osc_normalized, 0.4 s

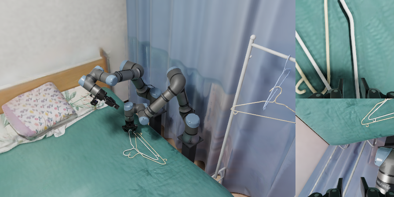R 569 22 478, -46 70 -55, -58 -70 -41, 30. L 401 -93 36, -1 0 -100, 87 -50 -1, 30. Camera 1254 1326 1598, -48 -65 -58, -81 59 0

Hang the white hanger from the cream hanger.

[0.000, 0.000, 0.000, 0.000, 0.000, 0.000, 0.31, -0.001, 0.000, -0.071, 0.000, 0.000, 0.000, 0.31]
